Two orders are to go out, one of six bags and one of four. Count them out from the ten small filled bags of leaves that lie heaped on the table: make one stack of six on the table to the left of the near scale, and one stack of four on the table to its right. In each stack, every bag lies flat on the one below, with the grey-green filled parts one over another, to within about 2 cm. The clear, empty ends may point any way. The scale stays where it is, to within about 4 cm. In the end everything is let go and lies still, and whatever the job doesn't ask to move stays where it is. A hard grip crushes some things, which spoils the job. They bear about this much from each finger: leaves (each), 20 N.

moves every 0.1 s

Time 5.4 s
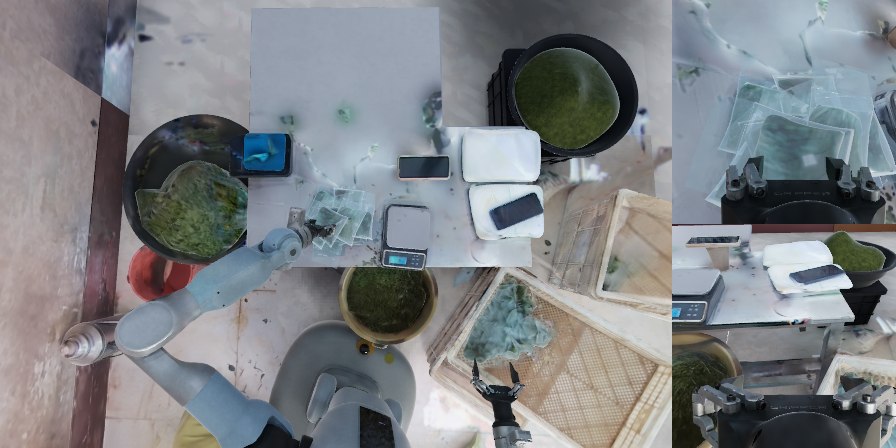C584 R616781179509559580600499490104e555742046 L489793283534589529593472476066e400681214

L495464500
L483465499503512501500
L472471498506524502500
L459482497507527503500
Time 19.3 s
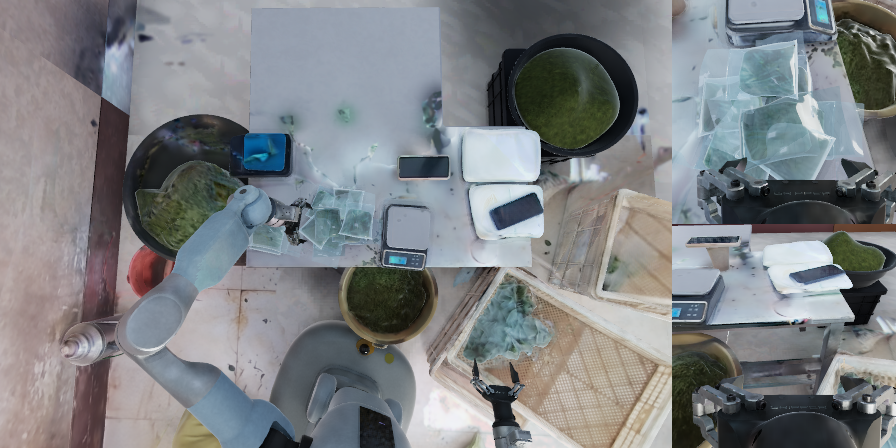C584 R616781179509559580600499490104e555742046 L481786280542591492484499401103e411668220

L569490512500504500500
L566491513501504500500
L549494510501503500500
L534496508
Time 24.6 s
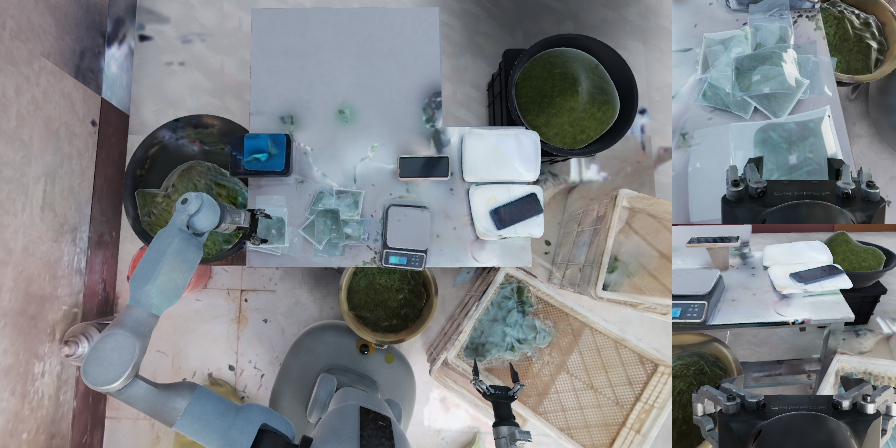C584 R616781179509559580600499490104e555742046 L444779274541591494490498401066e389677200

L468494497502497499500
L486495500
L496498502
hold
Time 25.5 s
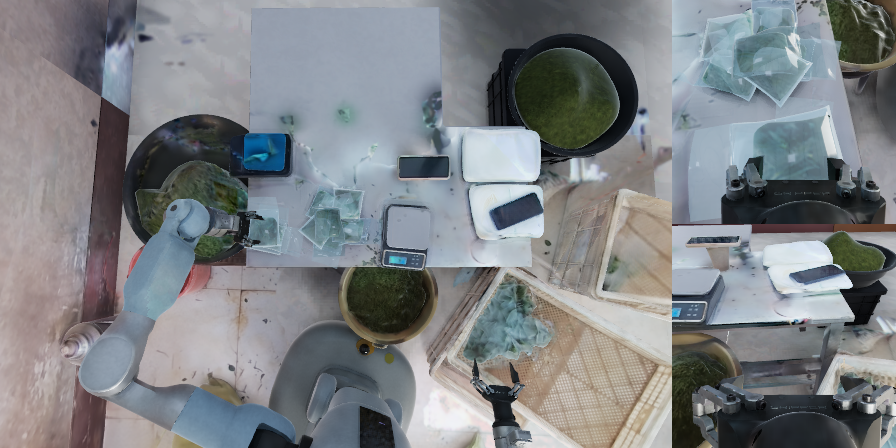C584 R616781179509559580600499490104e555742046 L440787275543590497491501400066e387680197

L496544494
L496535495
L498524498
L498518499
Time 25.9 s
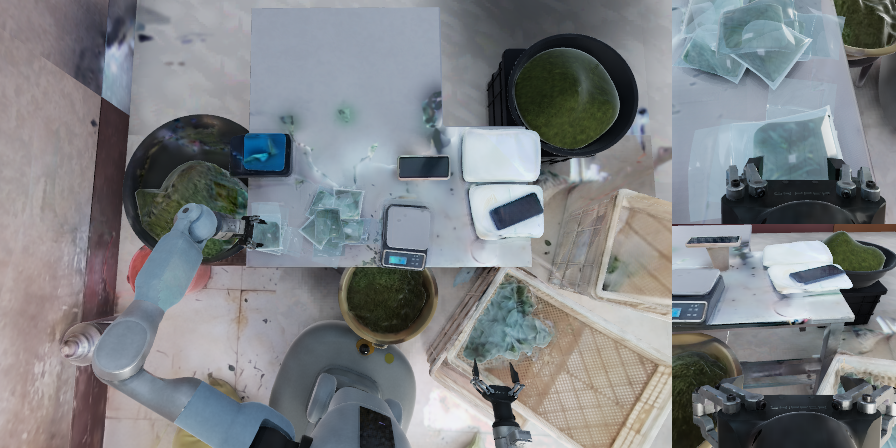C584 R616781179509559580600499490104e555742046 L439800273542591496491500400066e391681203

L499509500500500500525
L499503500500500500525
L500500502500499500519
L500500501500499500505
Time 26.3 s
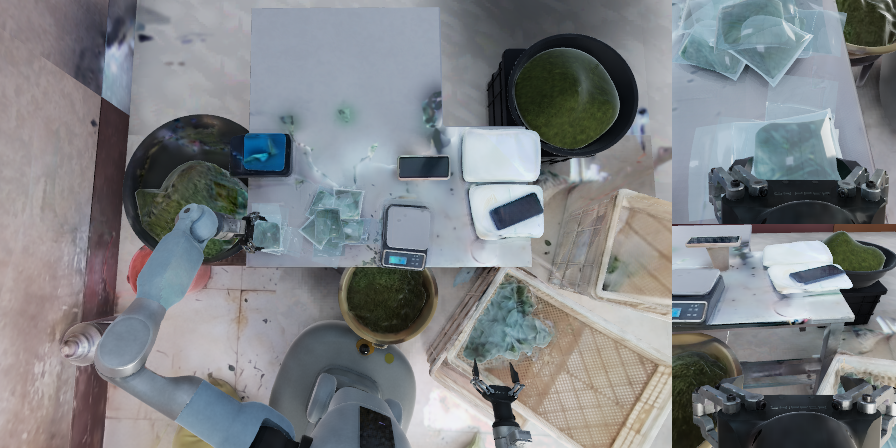C584 R616781179509559580600499490104e555742046 L439801273542590496491499400089e391681204

hold
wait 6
L500489500500500500505
L501479500500500500505
L512468502500498500513
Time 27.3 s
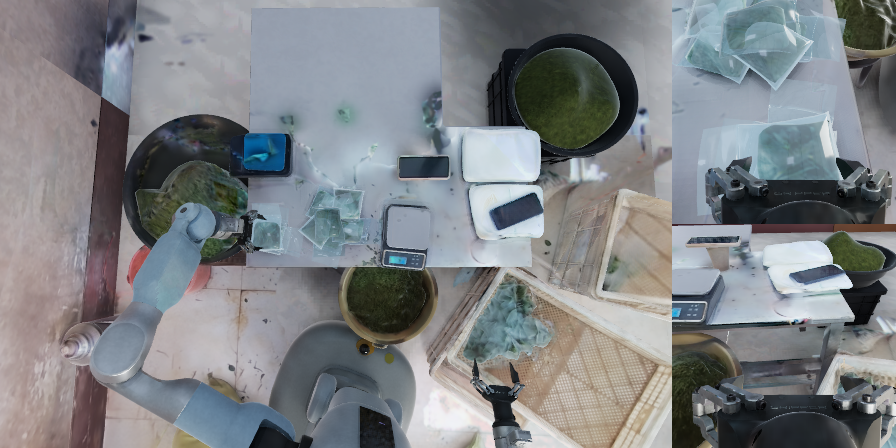C584 R616781179509559580600499490104e555742046 L439796273542591496493499400095e390680201

L520462502500496501510
L541469504500486503507
L557480504499476505500
L568488499498476505500
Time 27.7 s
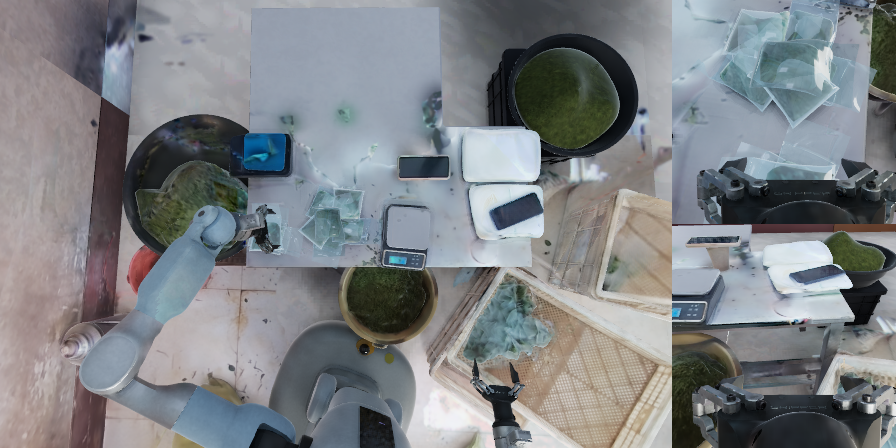C584 R616781179509559580600499490104e555742046 L455785277536593507522499402103e390677200

L570491500498476506500
L564496497497476507500
L558499496497477507500
L538501498501473504500e540462525
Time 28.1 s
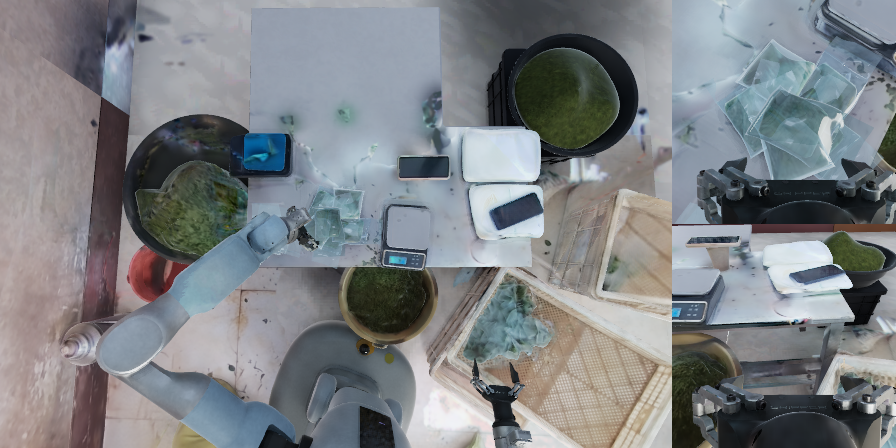C584 R616781179509559580600499490104e555742046 L480782278526595516555499417103e402665212

L527502496504470500500e519484511
L514505490505472496500
L505505489506476494500
L502504491505482495500e496499496
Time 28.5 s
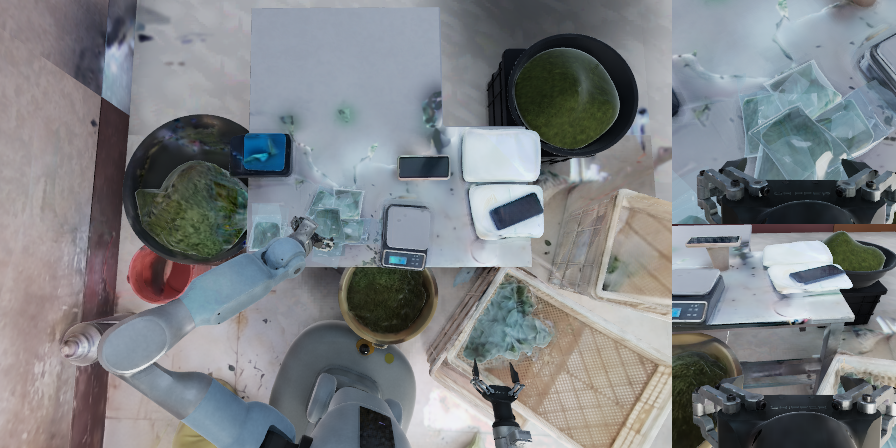C584 R616781179509559580600499490104e555742046 L484783278522591534584500445103e404663212

L503503491503489497500e503495500
L500501496501496499500
L500502497
hold
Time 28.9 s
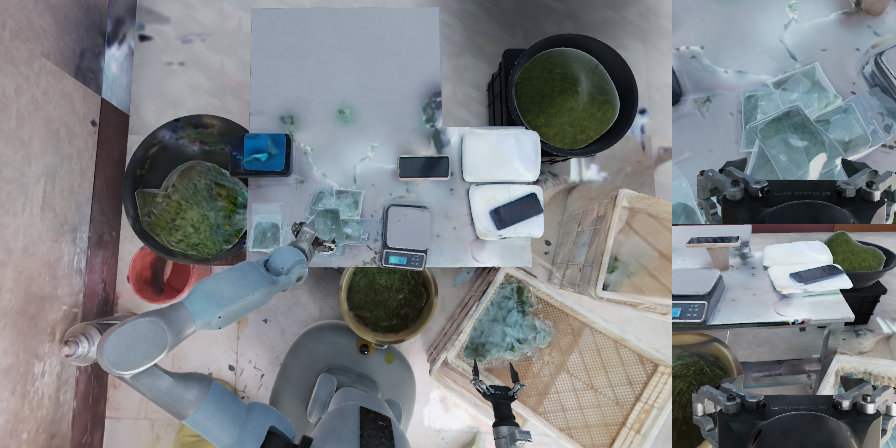C584 R616781179509559580600499490104e555742046 L485784276521590537587500451103e405663213

hold
hold
L503509503499500500496
L505518507
L508527511498501499490
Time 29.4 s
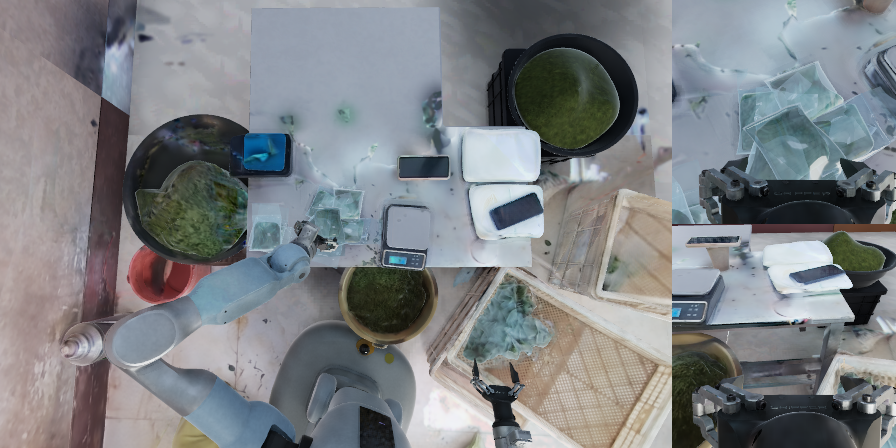C584 R616781179509559580600499490104e555742046 L487788278522591536587498450099e408663216

L509532513497501499492
L505529512498500500494
L504524510
L504520508
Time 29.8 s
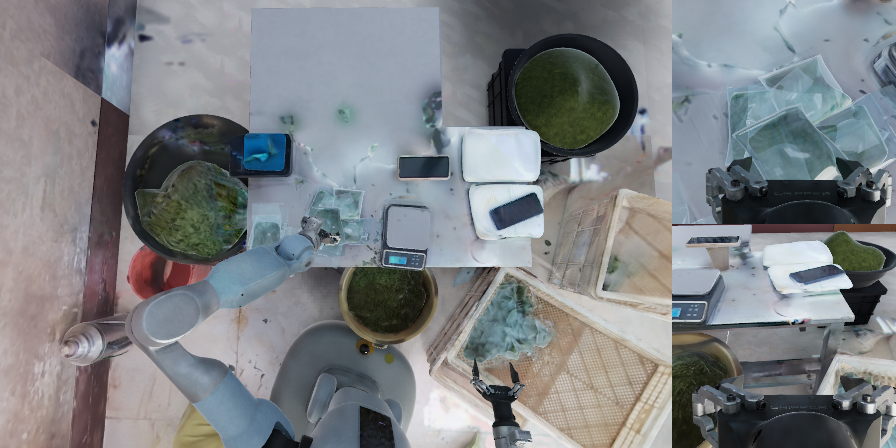C584 R616781179509559580600499490104e555742046 L489799282523591533586497450092e415667223

L505518507
L503510504500500500494
L500504501500500500494
L500500501500500500488
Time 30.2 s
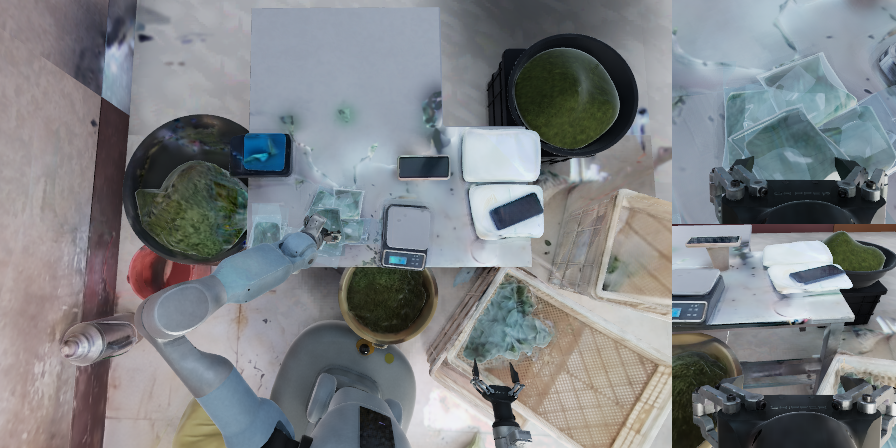C584 R616781179509559580600499490104e555742046 L490802283523591533586497450086e418669226

L501500500500500500488
L501500500500500500488
L501500500500500499488
L500500500500500500488
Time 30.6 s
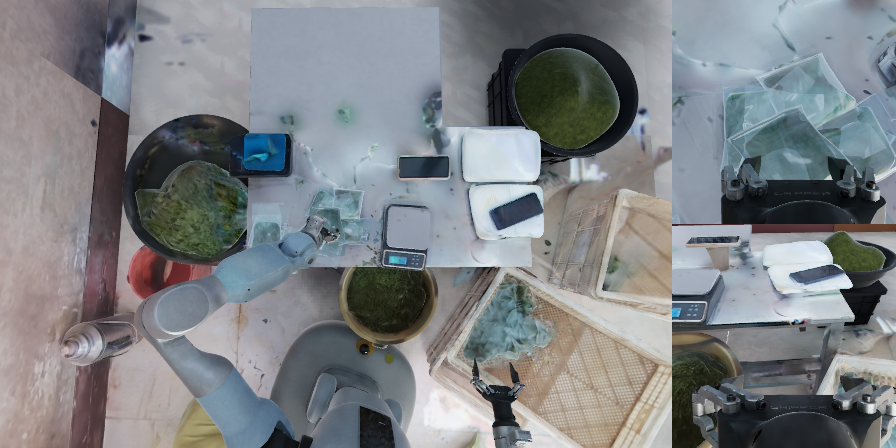C584 R616781179509559580600499490104e555742046 L490802283523591533586497450070e418669226

L499500500500500500488
L500500500500500500488
L500500500500500500488
L500500500500500500494
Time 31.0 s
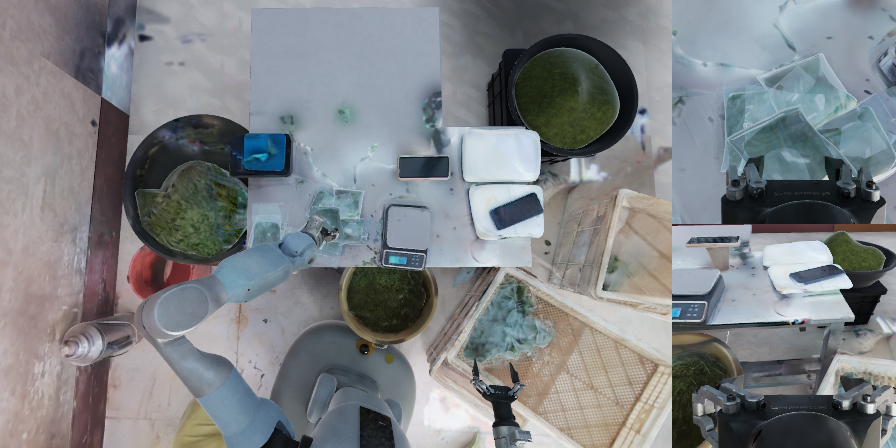C584 R616781179509559580600499490104e555742046 L490802283523591534586497450066e418669226

L500500500500500500494
L500500500500500500494
L500500500500500500504
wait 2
L500493500
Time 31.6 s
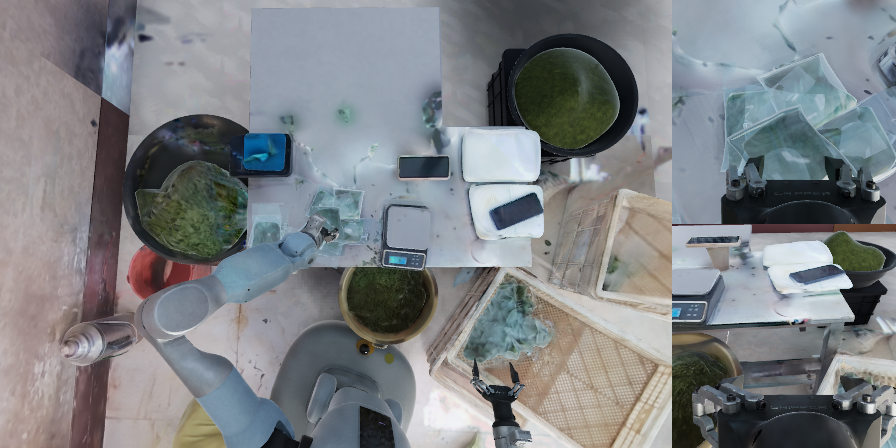C584 R616781179509559580600499490104e555742046 L490802283523591533586497450066e417669225

L500485500
L498470500
L495461499
L482459497501509499500
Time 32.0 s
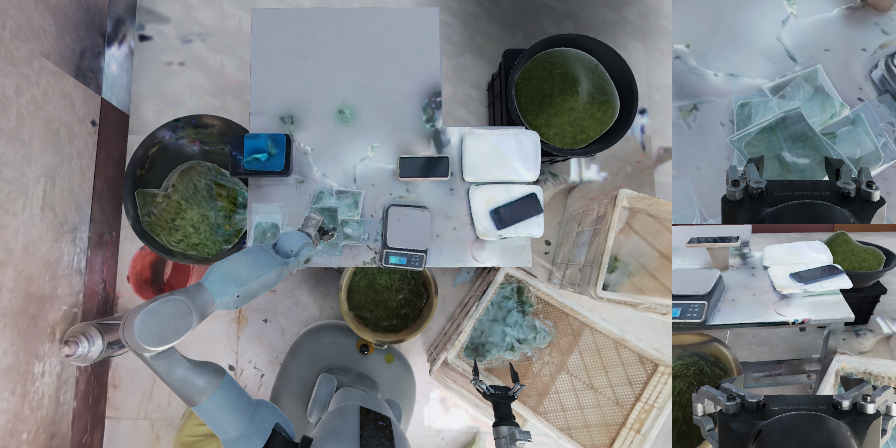C584 R616781179509559580600499490104e555742046 L488790283524591533585497447066e411665219

L469462494501518499500
L452474491501524500500
L444481490502529499500e463498455
L435488490501529499500e474494461
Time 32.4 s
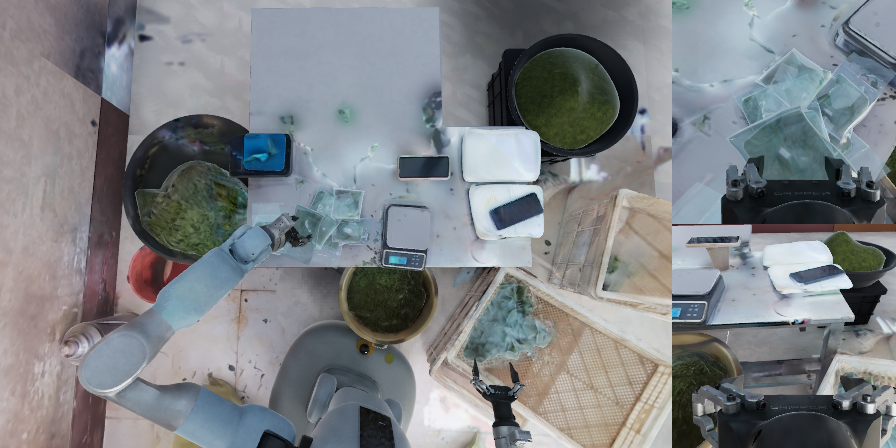C584 R616781179509559580600499490104e555742046 L470781277536591522556497417066e395664202

L430488492502530500500
L432490493502527500500
L435490494502526501500
L450492497501520501500
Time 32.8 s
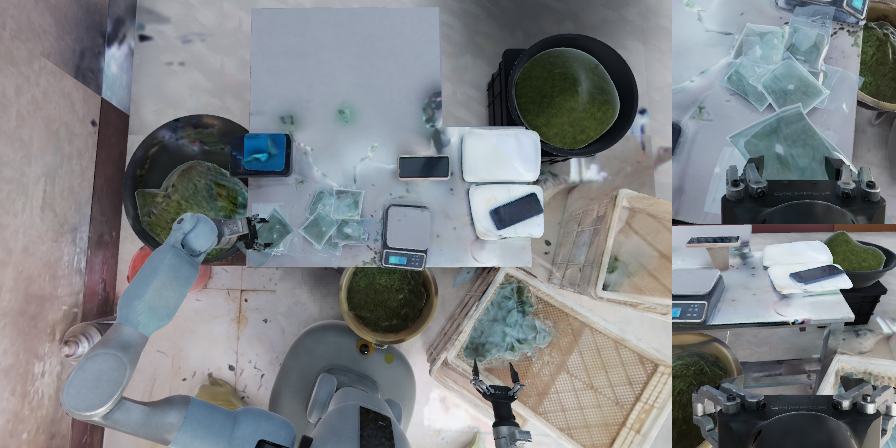C584 R616781179509559580600499490104e555742046 L445777273542590506517499401066e390662194

L464494500501513501500e496505497
L482497501501506500500e496506497
L495499502
hold
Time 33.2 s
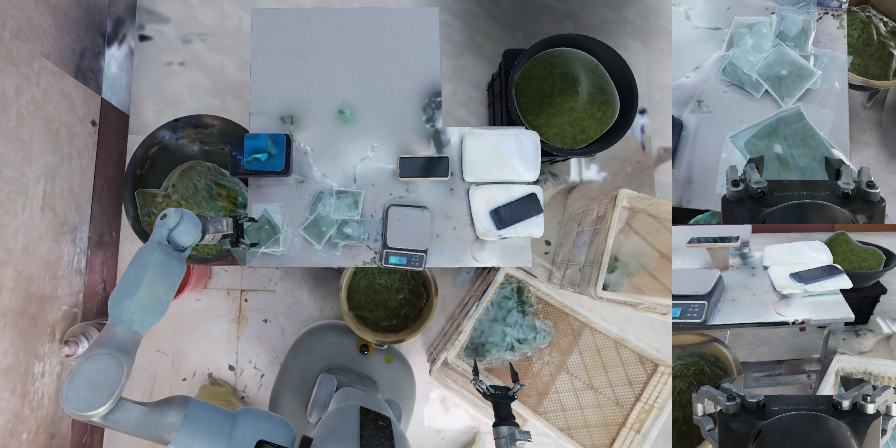C584 R616781179509559580600499490104e555742046 L438776273542591504509500400066e390664193

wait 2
L500508500
L500517500
L499531500
L499540500
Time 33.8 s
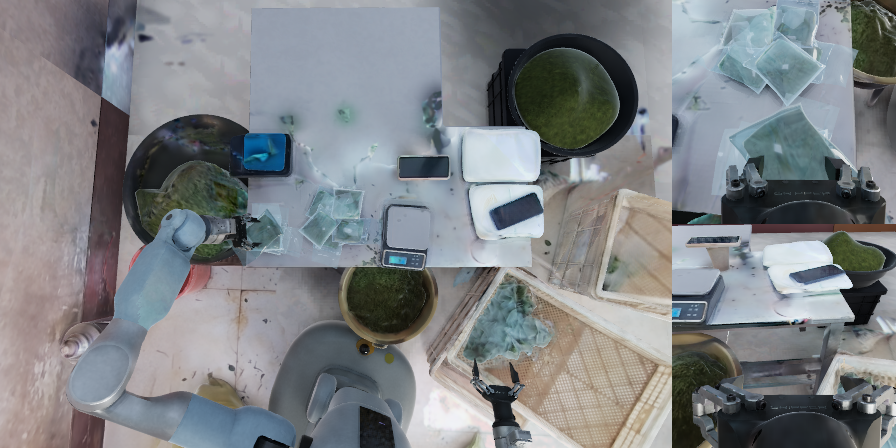C584 R616781179509559580600499490104e555742046 L438784273543590504509500400066e390667196

L498537498
L498529498
L499521501
L499517500
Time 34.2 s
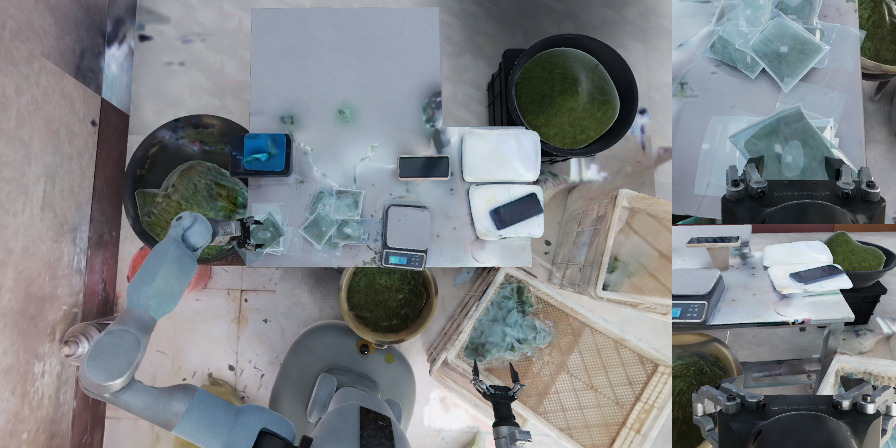C584 R616781179509559580600499490104e555742046 L437796273543590504509500400066e391672200

L500509500500500501525
L500502500500500501525
L501499501500500500518e498504498
L501500500500500500505e498504498
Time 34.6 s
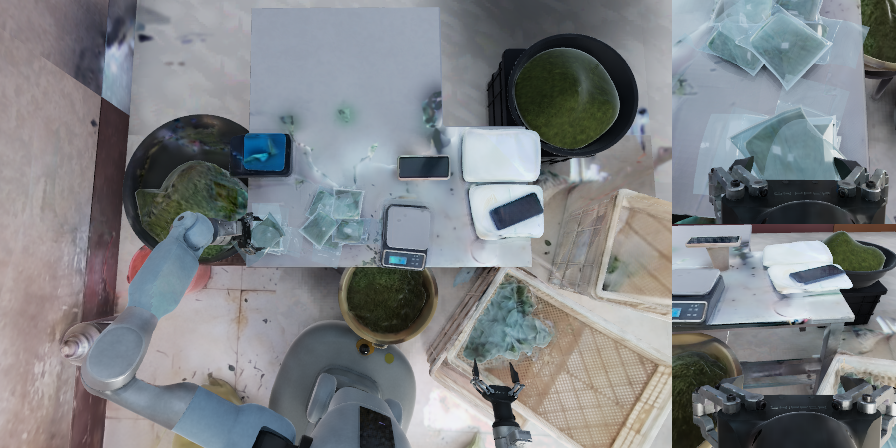C584 R616781179509559580600499490104e555742046 L437797273542591504509500400089e391672201

hold
hold
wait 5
L501490500500500500506
L501479500500500500506
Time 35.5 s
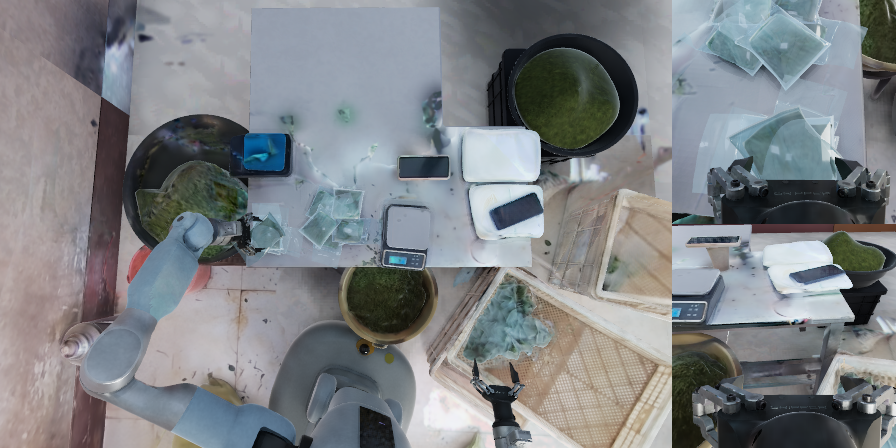C584 R616781179509559580600499490104e555742046 L437795273542591503509499400092e390672200

L511468502500500499513
L520464502500499499510
L540476502500497500507
L555490502500495500500
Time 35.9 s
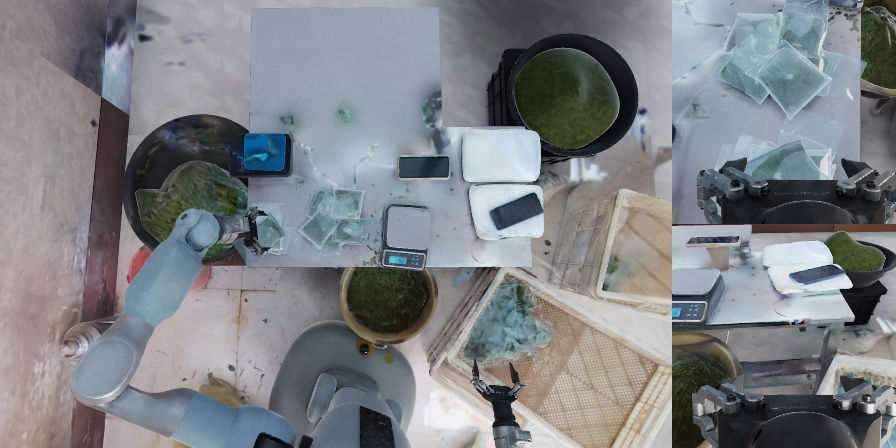C584 R616781179509559580600499490104e555742046 L448784274542591506514500401103e391668199

L566501498498495500500e514498520
L568506498498495501500e519500527
L570508498499495500500
L570508497498495500500
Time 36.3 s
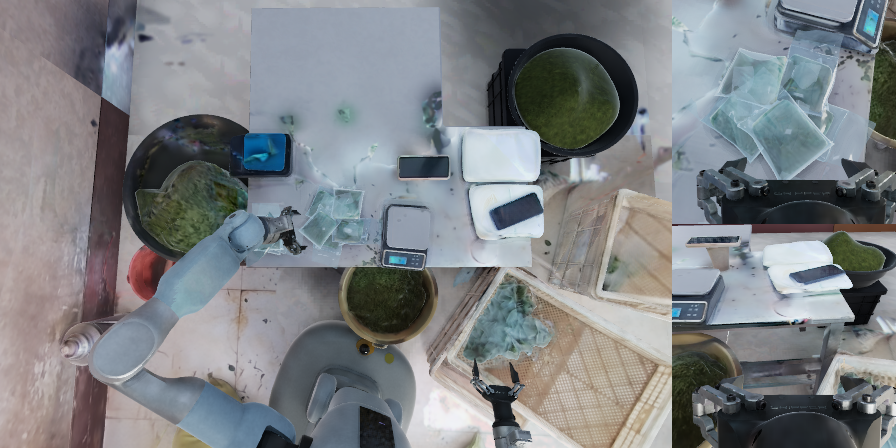C584 R616781179509559580600499490104e555742046 L476786275541591508524498403103e400666209

L566509496498496501500
L563508498499496501500
L547506498499497500500
L532504498499498500500
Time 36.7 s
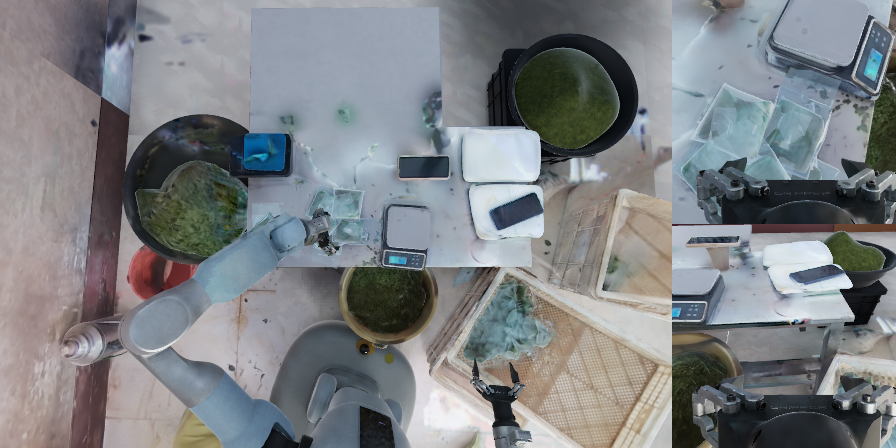C584 R616781179509559580600499490104e555742046 L498788275540591509530497405103e412665220

L514503500e516494509
L505501500e510493504
L498500502
L499499502
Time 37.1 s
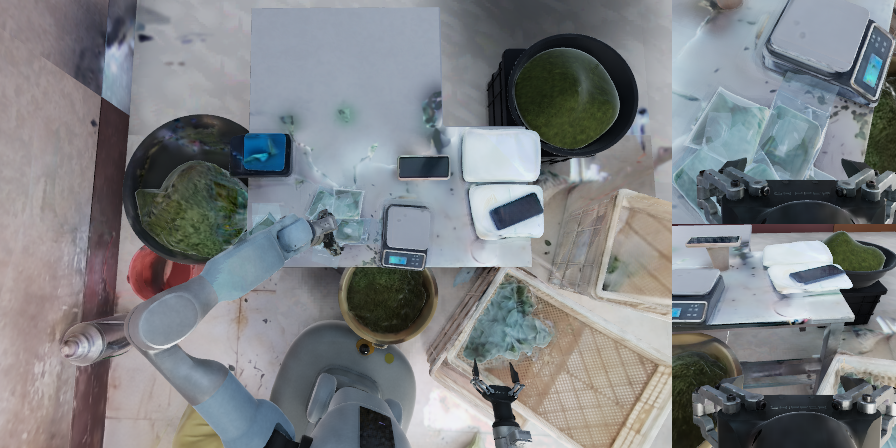C584 R616781179509559580600499490104e555742046 L501789275539591509531496405103e416664223

L500499502
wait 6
L504509500500501500495
L508517500500501500495
L510526500499501500488
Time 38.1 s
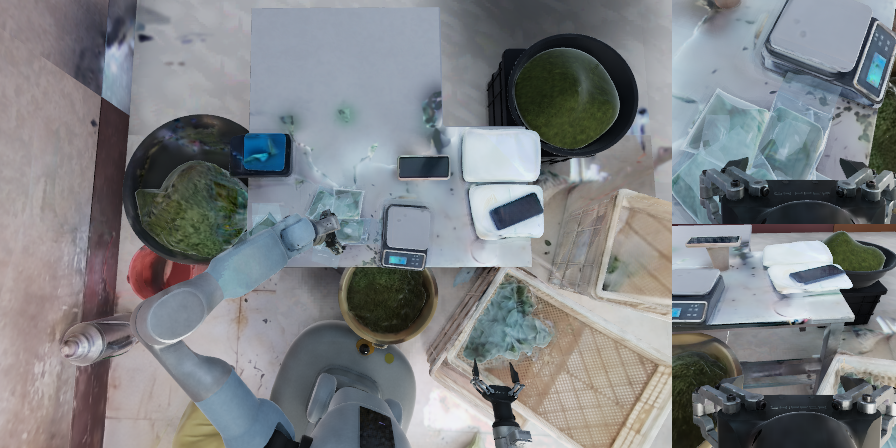C584 R616781179509559580600499490104e555742046 L503793275540591509530496405098e419666225

L512529501499501499490
L510527501500500500494
L509523501e517510512
L509519501e515508510
